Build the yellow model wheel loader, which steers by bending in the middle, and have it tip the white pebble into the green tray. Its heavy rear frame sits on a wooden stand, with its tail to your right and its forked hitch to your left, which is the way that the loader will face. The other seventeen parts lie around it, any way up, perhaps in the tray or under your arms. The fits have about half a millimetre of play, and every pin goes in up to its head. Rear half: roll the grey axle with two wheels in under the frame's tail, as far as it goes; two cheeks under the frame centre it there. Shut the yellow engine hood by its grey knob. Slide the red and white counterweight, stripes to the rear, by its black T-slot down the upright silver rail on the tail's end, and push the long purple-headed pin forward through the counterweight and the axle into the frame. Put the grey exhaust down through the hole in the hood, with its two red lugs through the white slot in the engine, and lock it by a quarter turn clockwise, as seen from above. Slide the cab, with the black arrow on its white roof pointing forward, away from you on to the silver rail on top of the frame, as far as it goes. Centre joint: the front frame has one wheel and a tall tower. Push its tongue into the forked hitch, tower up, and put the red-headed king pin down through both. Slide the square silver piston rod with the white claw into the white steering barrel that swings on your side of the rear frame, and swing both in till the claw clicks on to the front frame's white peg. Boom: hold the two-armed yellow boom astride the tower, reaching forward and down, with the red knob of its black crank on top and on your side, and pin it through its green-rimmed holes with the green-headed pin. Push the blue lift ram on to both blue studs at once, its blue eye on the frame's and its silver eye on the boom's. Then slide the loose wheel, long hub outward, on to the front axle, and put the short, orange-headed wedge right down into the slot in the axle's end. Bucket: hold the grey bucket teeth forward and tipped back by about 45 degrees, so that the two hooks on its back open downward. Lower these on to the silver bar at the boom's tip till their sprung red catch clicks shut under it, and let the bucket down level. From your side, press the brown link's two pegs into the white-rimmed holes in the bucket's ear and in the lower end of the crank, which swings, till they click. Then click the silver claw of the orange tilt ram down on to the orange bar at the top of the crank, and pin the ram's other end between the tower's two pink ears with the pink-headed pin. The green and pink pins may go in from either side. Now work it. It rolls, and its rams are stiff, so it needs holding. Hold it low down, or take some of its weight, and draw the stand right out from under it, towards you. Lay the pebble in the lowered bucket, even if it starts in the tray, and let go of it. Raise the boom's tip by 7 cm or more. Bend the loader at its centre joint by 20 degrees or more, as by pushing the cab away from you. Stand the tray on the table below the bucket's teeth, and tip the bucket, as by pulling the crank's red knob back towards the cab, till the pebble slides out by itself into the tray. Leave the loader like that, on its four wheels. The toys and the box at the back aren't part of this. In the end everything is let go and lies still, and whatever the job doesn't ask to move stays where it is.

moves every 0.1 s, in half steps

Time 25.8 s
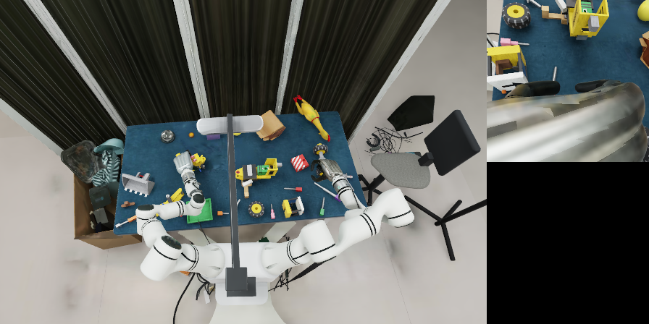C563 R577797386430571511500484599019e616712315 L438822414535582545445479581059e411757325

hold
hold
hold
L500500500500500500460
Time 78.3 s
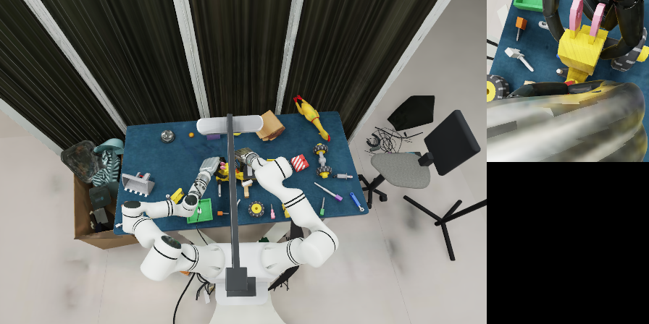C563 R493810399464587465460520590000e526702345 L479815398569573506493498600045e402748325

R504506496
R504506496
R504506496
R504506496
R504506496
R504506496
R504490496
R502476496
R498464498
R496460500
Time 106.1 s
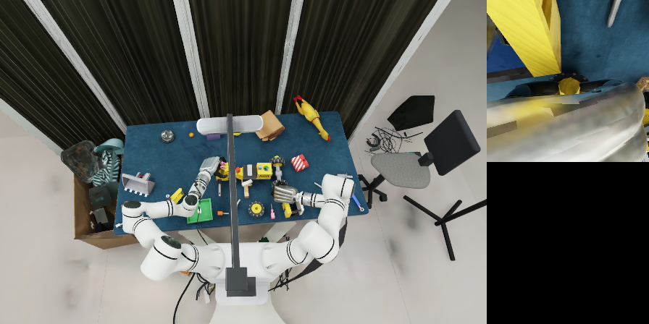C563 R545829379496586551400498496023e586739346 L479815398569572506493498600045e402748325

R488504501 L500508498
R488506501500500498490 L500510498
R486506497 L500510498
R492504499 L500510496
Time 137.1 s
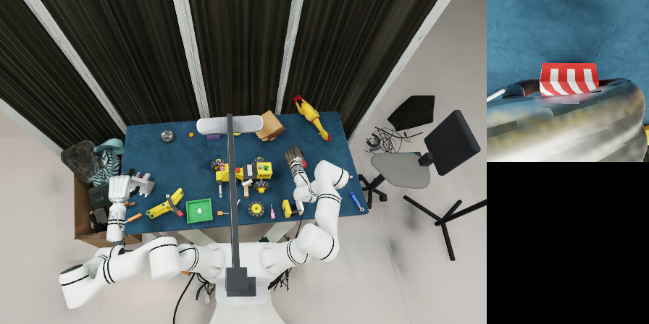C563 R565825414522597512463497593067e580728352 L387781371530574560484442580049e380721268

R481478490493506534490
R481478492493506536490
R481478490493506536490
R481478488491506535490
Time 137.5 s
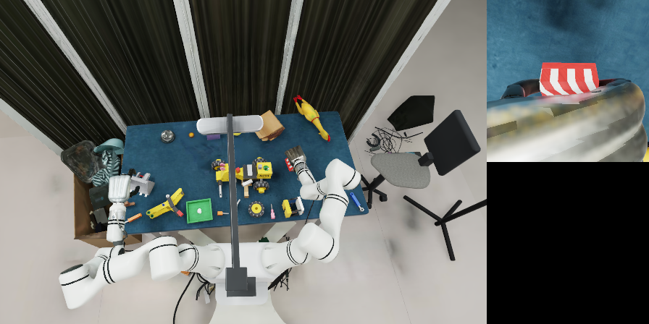C563 R560821411495600505470493595067e587723349 L387781371530574560484442580049e380721268

R481478490493506536490
R483478493493506534490
R481480490493504534490
R481478490493506534490
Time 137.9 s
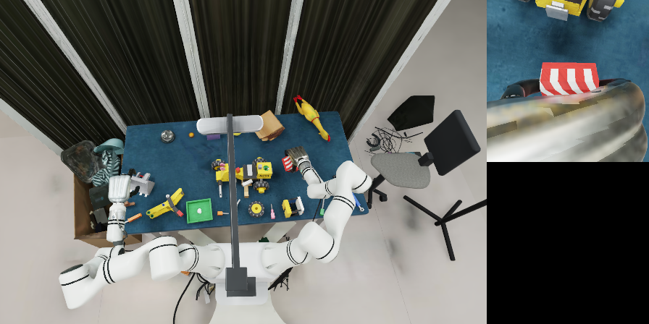C563 R556817408469595500477492597067e594720345 L387781371530574560484442580049e380721268

R483480489493506534490
R481480490493506536490
R483480491493504534490
R483478491493504534490
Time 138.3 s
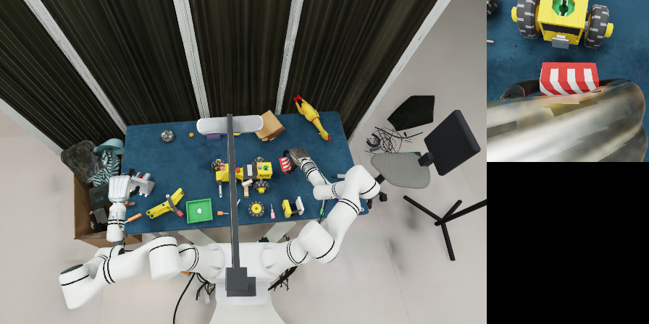C563 R552813405444583496484494598067e600721340 L387781371530574560484442580049e380721268

R483480491493506534490
R483480491493506534490
R481480490495506534490
R481480490495506534490e522524474
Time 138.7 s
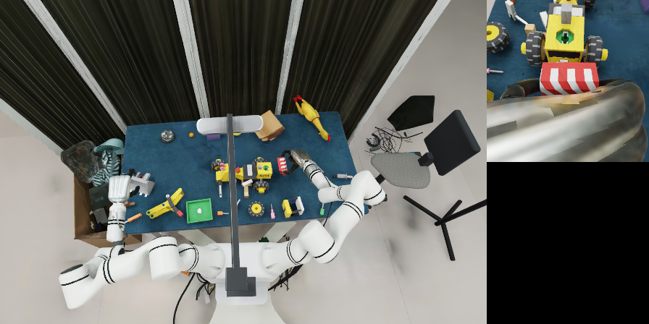C563 R548809403424565495490496599067e604723336 L387781371530574560484442580049e380721268

R479480490493506536490
R482492495496504524490
R484504497499500510490
R484502499499500510490
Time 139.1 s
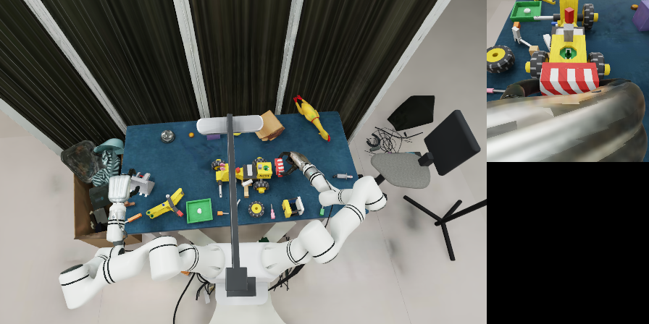C563 R544809401415552495493499600067e606728333 L387781371530574560484442580049e380721268

R486500501501502508490
R486502501501502508490
R486502501499502510490
R490500501500502506490
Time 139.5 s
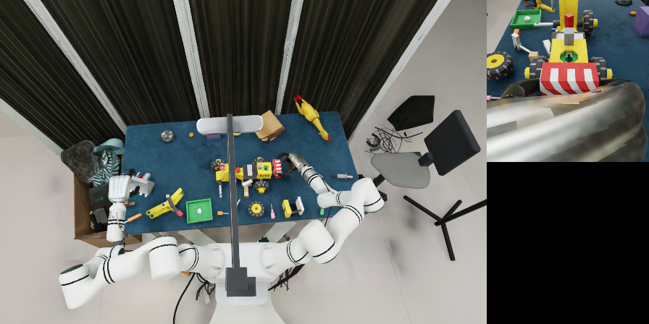C563 R542810400412548495494500600067e606731333 L387781371530574560484442580049e380721268

R494496503
R498494506
R498494504
R498494504
R498494504
R500494504
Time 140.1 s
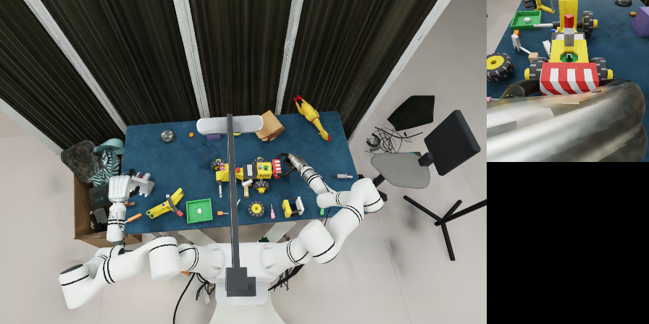C563 R542810400412547495494500600067e606731333 L387781371530574560484442580049e380721268

R500494504
R500496504
R500496504
R498498502
R498498502
R500496502
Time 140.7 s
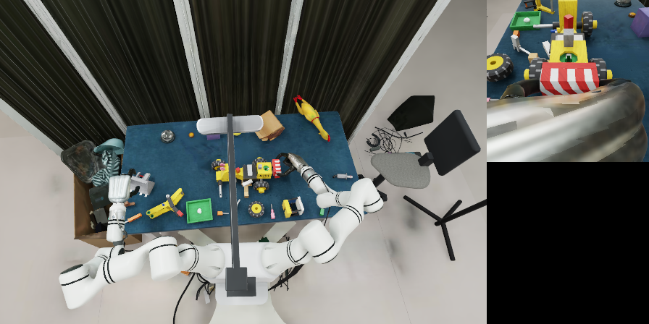C563 R541810400412547495495500600067e606732333 L387781371530574560484442580049e380721268

R500496504
R500496504
R500496502
R500496502
R500496502
R500496504
R500496504
R500496502
R500496502
R500496504
R502496504
R502496504
R500496502
R500496502
R496498502
R494500501
R490502501502502502490
R490500499
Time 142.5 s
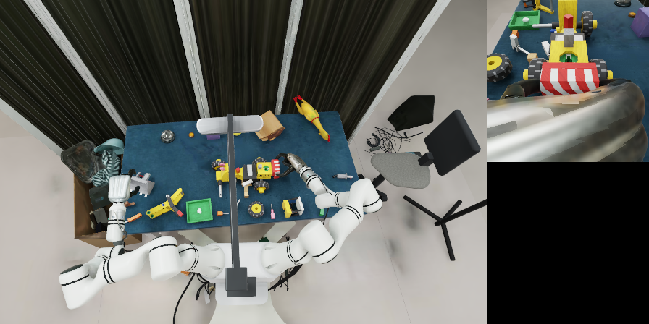C563 R540811400412547496495499600067e605733333 L387781371530574560484442580049e380721268

R494498500
R500498502
R500498502
R500496502
R498496502
R500496502
R500496504
R500496504
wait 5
R498502500
R496508500
R496510498
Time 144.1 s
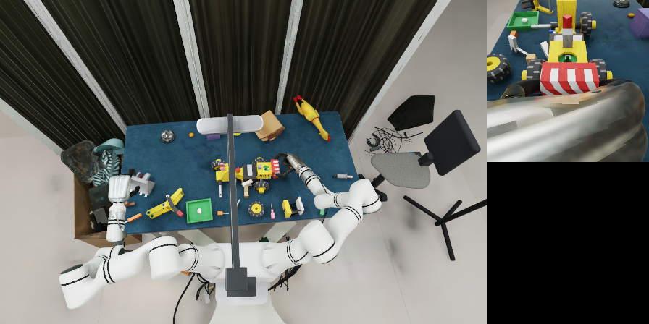C563 R540812401411546497496499600067e605734333 L387781371530574560484442580049e380721268

R496510498500500502490
R498512498
R498514496
R500500500
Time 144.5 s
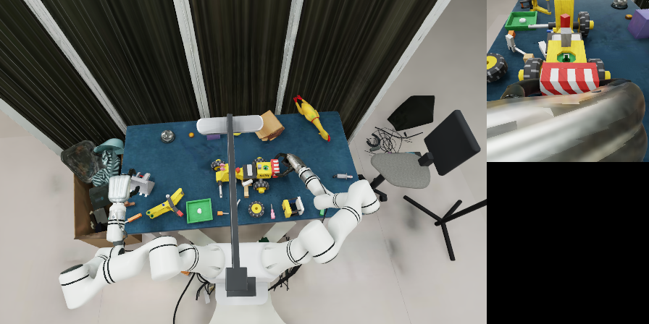C563 R540812401411545498496498600067e605736333 L387781371530574560484442580049e380721268

R500500500500500500490
hold
hold
hold
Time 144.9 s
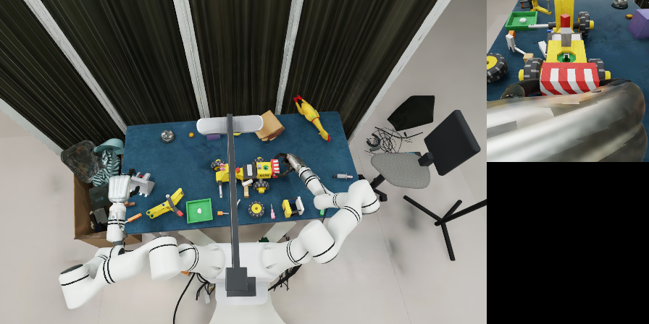C563 R540812401411545498496498600067e605735333 L387781371530574560484442580049e380721268

hold
R500498498
R500496498
R498494496498498500490
R499496494
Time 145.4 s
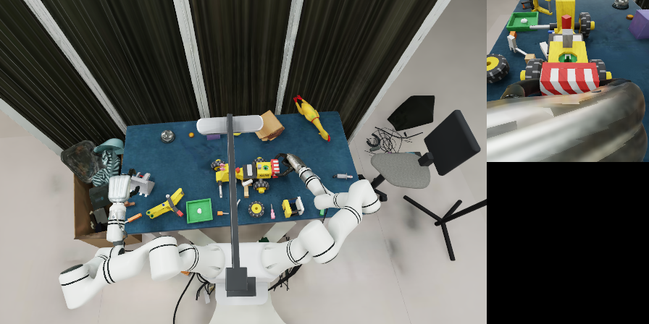C563 R540812401411546497496498600067e605735333 L387781371530574560484442580049e380721268

R500498496
hold
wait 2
R498502496496498502490
R496504496
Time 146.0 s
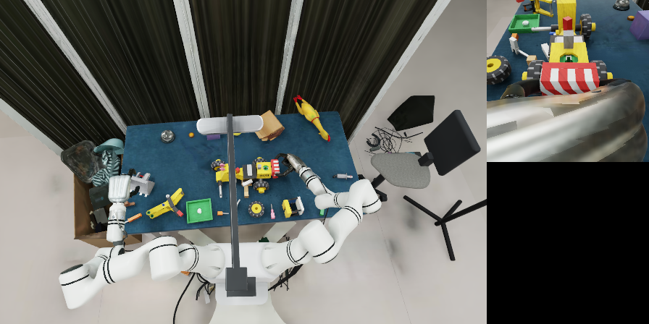C563 R540811400411545496495499600067e605734333 L387781371530574560484442580049e380721268

R496504498
R496502498
R496502498
R496502498
R496502498
R496502498
R496502498
R496502498
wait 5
R498504500
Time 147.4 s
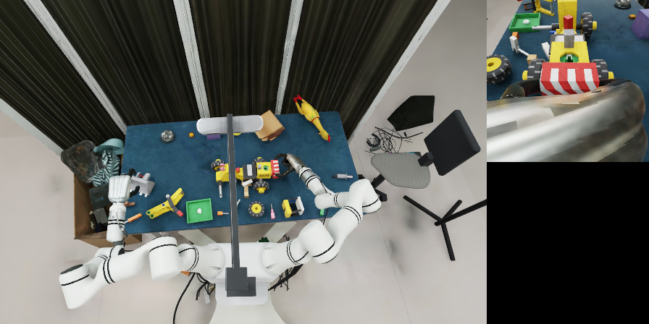C563 R540812400411545496495500600067e605734333 L387781371530574560484442580049e380721268

R498506500
R496504498
R496504498
R498504498
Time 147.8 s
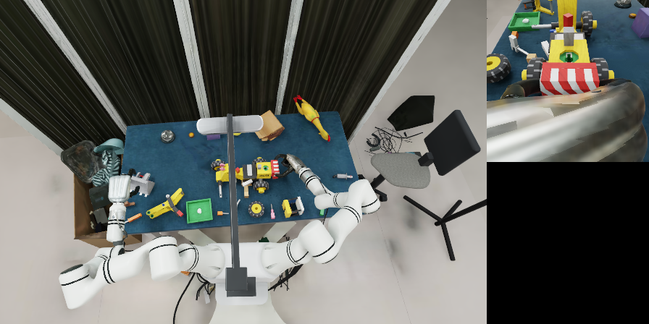C563 R540813400411545496495500600067e605735333 L387781371530574560484442580049e380721268

R498504498
R500500500
hold
R502500500
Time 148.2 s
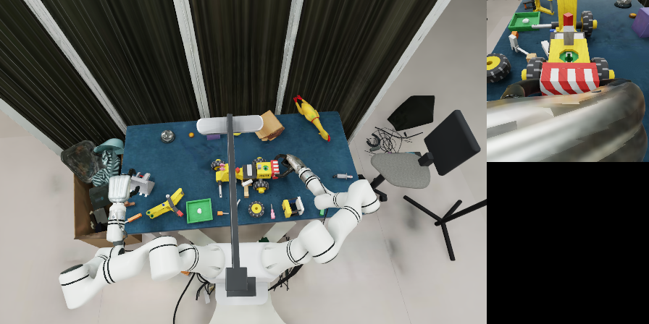C563 R540813400411545495495500600067e604735333 L387781371530574560484442580049e380721268

R504500500
hold
hold
hold
R504502500
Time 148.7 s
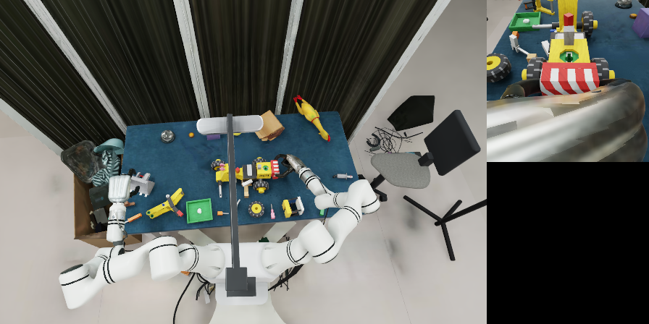C563 R540813400411545495494500600067e604735333 L387781371530574560484442580049e380721268

R504506500
R504508500
R504510500
R504512500
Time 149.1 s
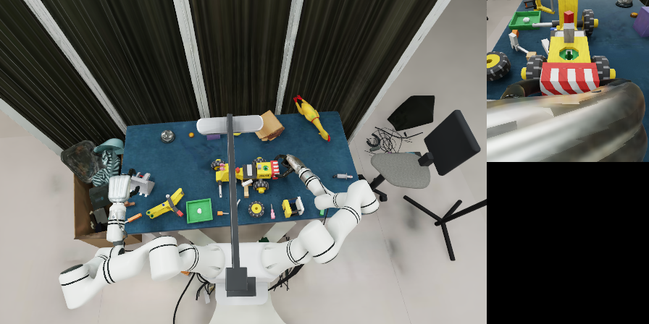C563 R540814400411545495494500600067e604736333 L387781371530574560484442580049e380721268

R504512500
R502514500
R502514500
R504512498
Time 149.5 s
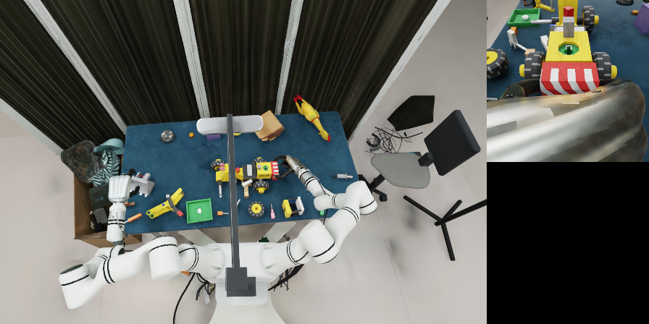C563 R540817400411545495494500600067e603739333 L387781371530574560484442580049e380721268

R504512500
R504514500
R502514498
R504510498
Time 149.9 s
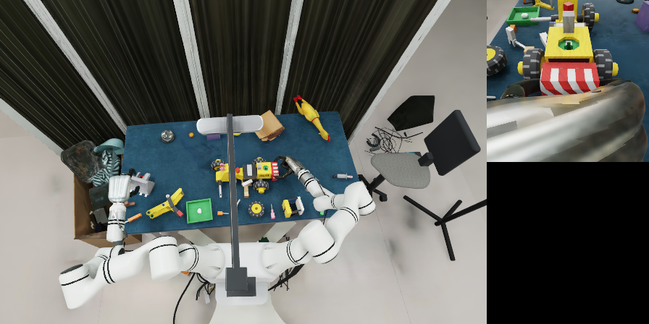C563 R539819400411545495494500600067e603740333 L387781371530574560484442580049e380721268

R504508500
R504508500
R504510498
R504510498
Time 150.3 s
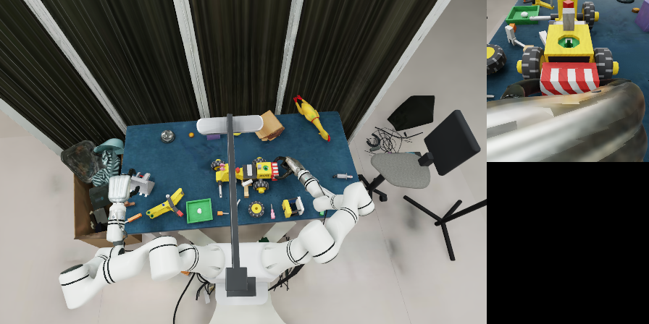C563 R539820401411544495494499600067e602741333 L387781371530574560484442580049e380721268

R504510498
R504508498
R504506498
R504504498
R504504498
R504504498
R504504498
R504504498
R504504500
R500500500
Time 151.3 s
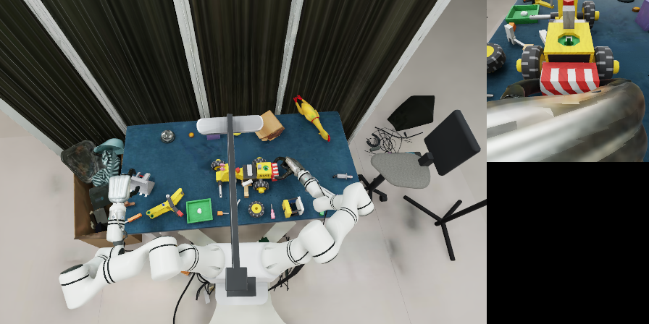C563 R539820400411545495494499600067e602742333 L387781371530574560484442580049e380721268

hold
hold
hold
hold
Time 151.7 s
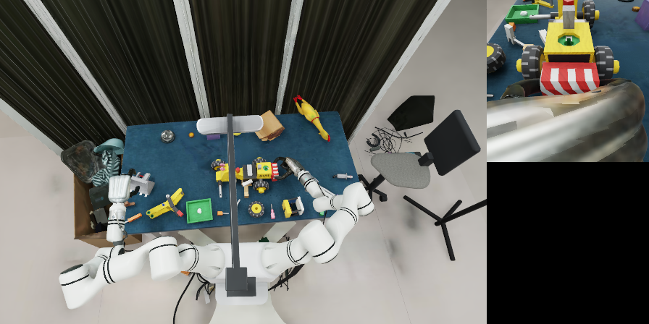C563 R539820400411545495494499600067e602742333 L387781371530574560484442580049e380721268

R500500500500500500517
R500500500500500500517
R500500500500500500512
hold
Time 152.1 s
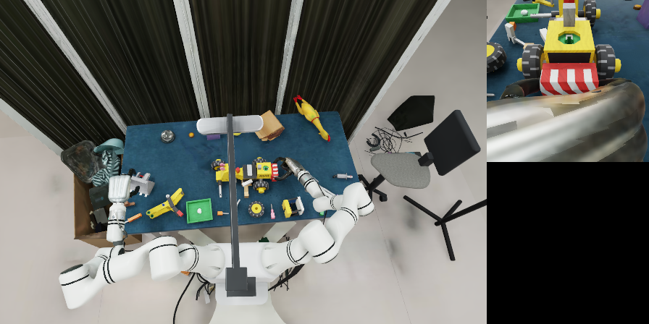C563 R540821400411545495494500600071e602742333 L387781371530574560484442580049e380721268

R500496502
R500496502
R500496502
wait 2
R500482502
R500464502
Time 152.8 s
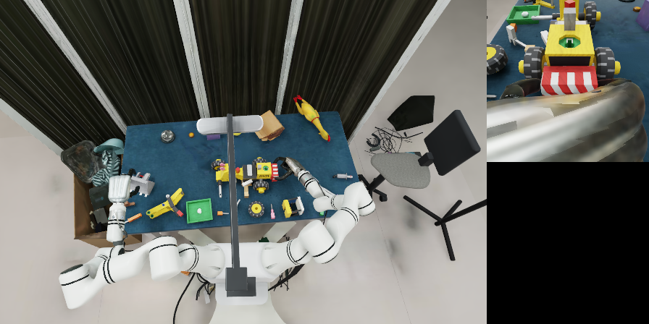C563 R540818400411545495494500600071e603740333 L387781371530574560484442580049e380721268

R502456504
R500456504
R500476502
R500492502
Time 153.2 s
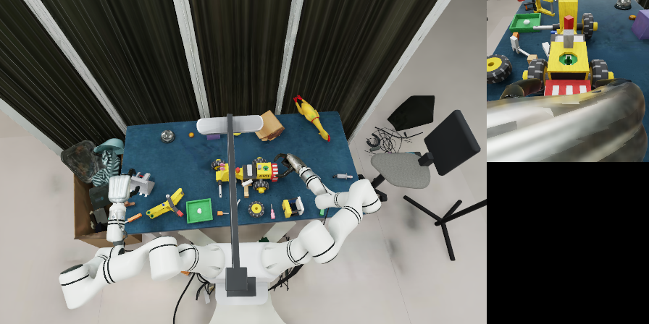C563 R540812400411545495494499600071e605734333 L387781371530574560484442580049e380721268

R498500502
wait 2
R527504490499506494496
R554508478497512490500
R564508477495516490500
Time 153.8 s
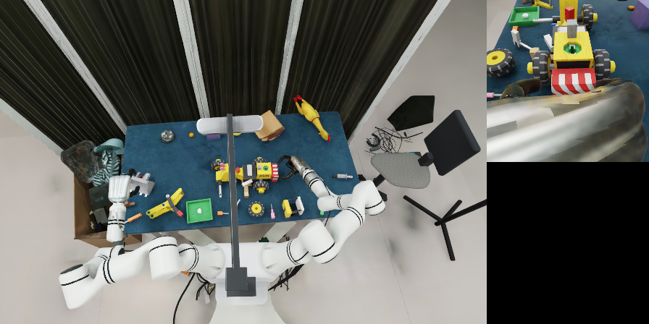C563 R546813397413549499499501600071e608732330 L387781371530574560484442580049e380721268

R564510475495516488494
R564508473495518488494
R564510475495518490500
R564508475495516490494
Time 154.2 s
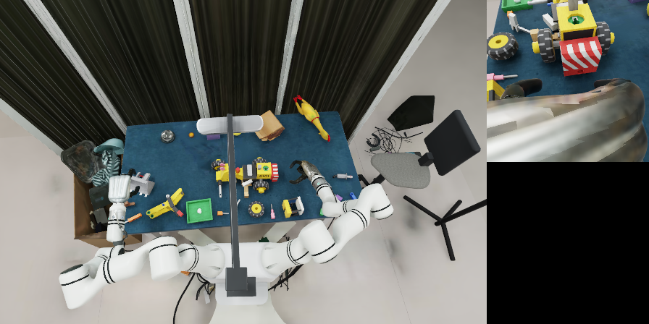C563 R559815392418557507511504599066e611728326 L387781371530574560484442580049e380721268

R566510473495516488494
R562510475497516488500
R562510475497516488494
R566508473495516488493
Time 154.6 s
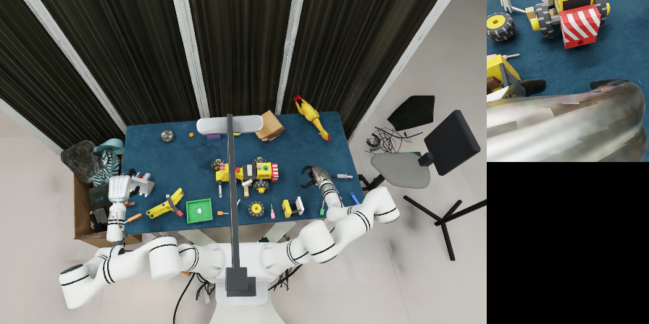C563 R572817387425565514522505597056e614725322 L387781371530574560484442580049e380721268

R564508475495516488500
R562510475495516488495
R564510473495516488495
R564510473497516488500
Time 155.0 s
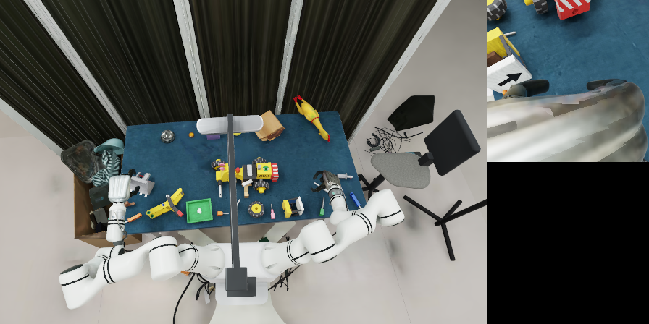C563 R585819382434572519533505594049e615723319 L387781371530574560484442580049e380721268

R562508473497516488500
R565510471495516488500
R564508475495516488500
R564510473495516486495
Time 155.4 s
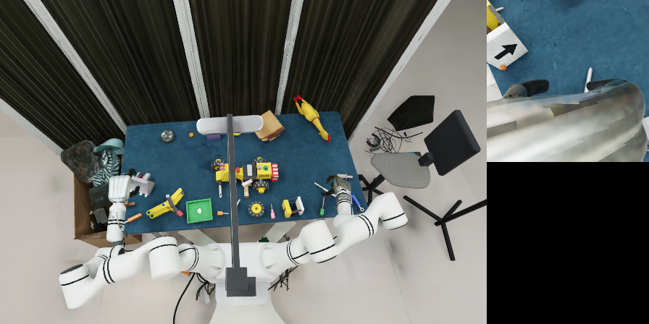C563 R597820377443579524543505590047e617722316 L387781371530574560484442580049e380721268

R564510473495516486495
R562510473495516488500
R560508475497516488500
R558508477497514488500
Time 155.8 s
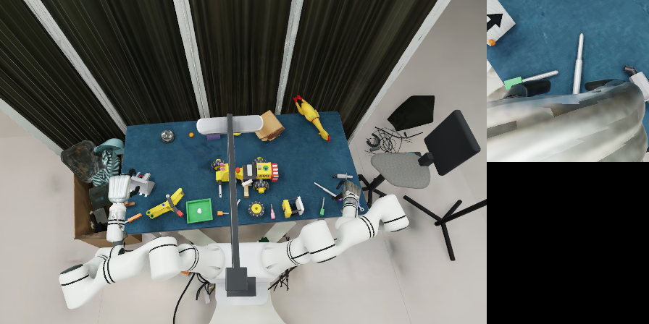C563 R610822372454584527553502585044e617723314 L387781371530574560484442580049e380721268

R548508478497512492500
R538506481497510494500
R523504488498506496500
R514512495500504496500
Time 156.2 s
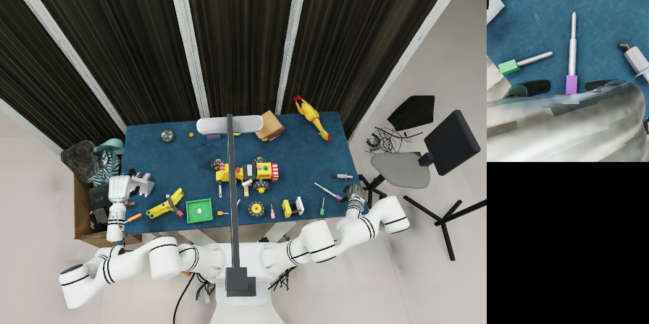C563 R616824369459587528558501581043e618723313 L387781371530574560484442580049e380721268

R512520497498504496500
R510520497498504496500
R508514499498504496500
R506514499
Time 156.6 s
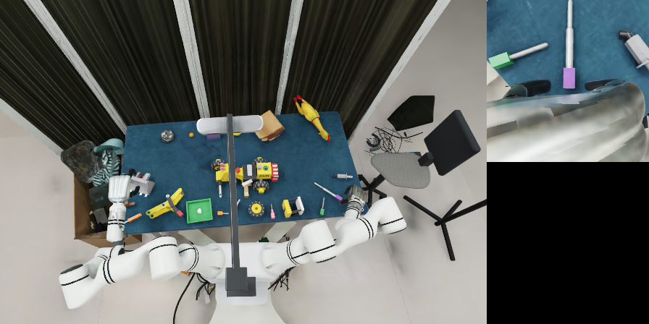C563 R618827368462588528560501580043e617727314 L387781371530574560484442580049e380721268

R506512500500504498500
R506514499
R504512498
R504506500
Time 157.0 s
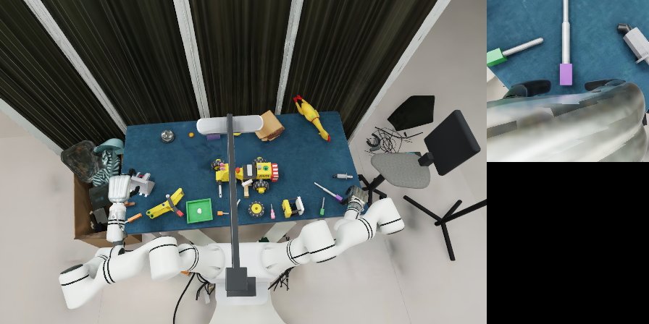C563 R620829368463588529562500579043e617729314 L387781371530574560484442580049e380721268

R500504500
hold
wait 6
R496506502500502498500
R494510503
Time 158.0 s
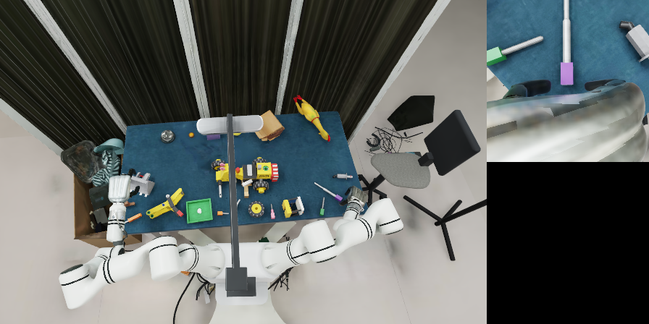C563 R619831368464589529562500579043e617731314 L387781371530574560484442580049e380721268

R491510507
R495508508
R493510507
R498506506
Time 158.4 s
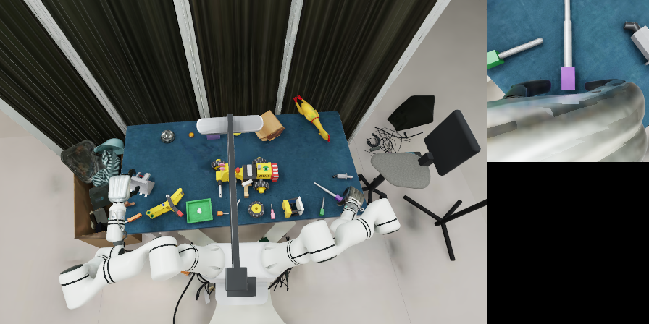C563 R618833369464589529562500578043e616733315 L387781371530574560484442580049e380721268

R498506506
R498508506
R493510507
R495510508
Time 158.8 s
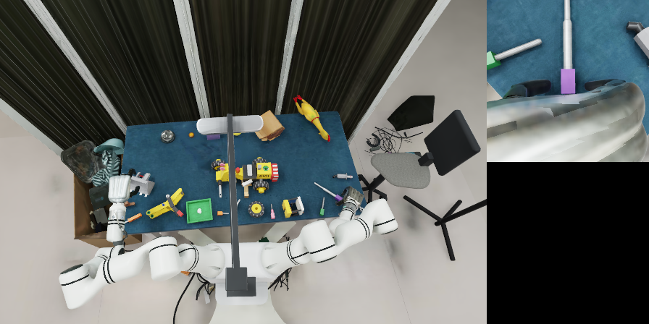C563 R617835370464589529562500578043e615736315 L387781371530574560484442580049e380721268

R496506506
R498506504
R500508504
R502508504
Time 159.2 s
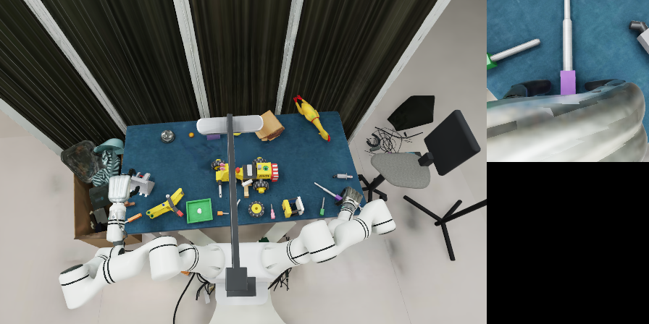C563 R616837370464589529562499578043e614737316 L387781371530574560484442580049e380721268

R500508502
R500500500
R500500500
hold
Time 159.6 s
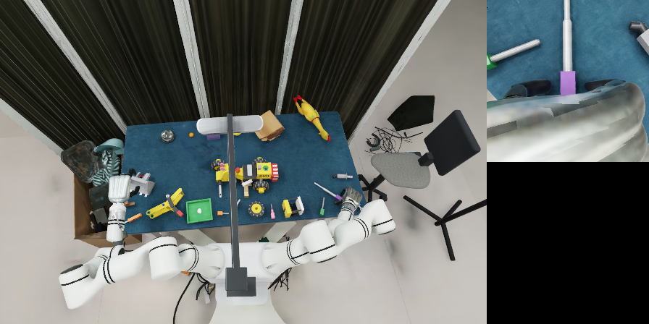C563 R616837370464589529562500578043e614738316 L387781371530574560484442580049e380721268

hold
R502498500500500500489
R502498500500500500489
R504498502500500500486
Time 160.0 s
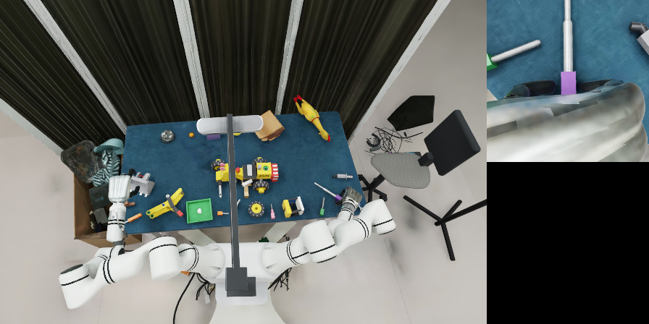C563 R616837370464589529562500578028e614737316 L387781371530574560484442580049e380721268

R504500502500500500490
R506500502500500500480
R504500502500500500483
R502500502500500500488
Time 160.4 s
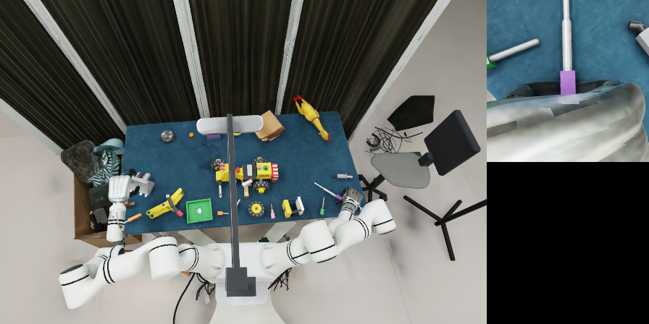C563 R617837370464589529562500578017e615736316 L387781371530574560484442580049e380721268

R502500500500500500488
R502500500500500500488
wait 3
R485478517496490502490
R469456532494480503490
R469464536496480504490
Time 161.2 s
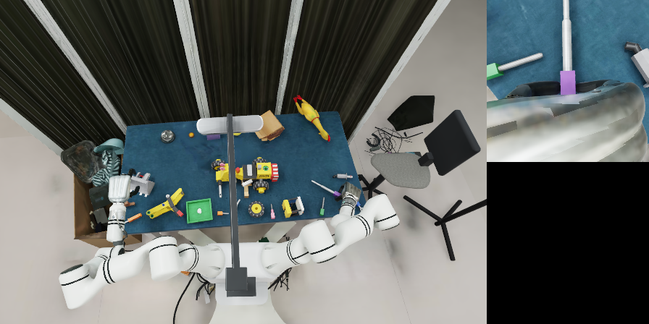C563 R613832374460589524555503583017e615731318 L387781371530574560484442580049e380721268

R476490524496486504490
R479502516496488504490
R487500515498490502490
R489498513498492500490
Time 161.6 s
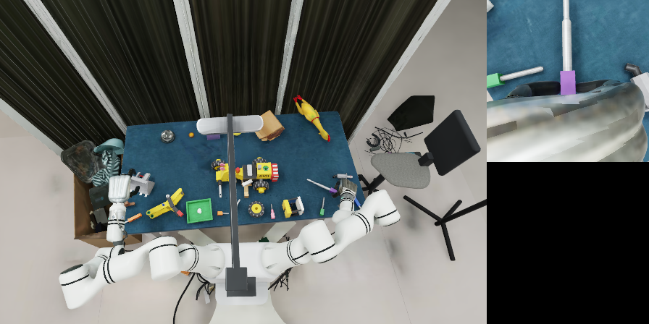C563 R609832378456588518549506587017e614727320 L387781371530574560484442580049e380721268

R489500511498494500490
R489498511498494502490
R491498511498494502490
R493498511498494500490
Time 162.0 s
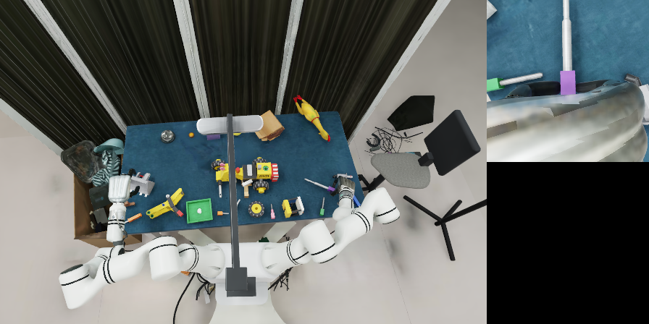C563 R607832380455588515545508589017e614726322 L387781371530574560484442580049e380721268

R496500506
hold
hold
hold
R478500520498486502490
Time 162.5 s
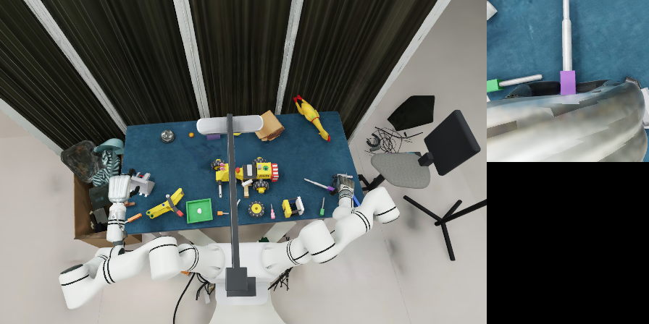C563 R606832381454588513543509590017e613726323 L387781371530574560484442580049e380721268

R454500540494472505490
R459498539494476505490
R461498537494476505490
R454500544491472507490
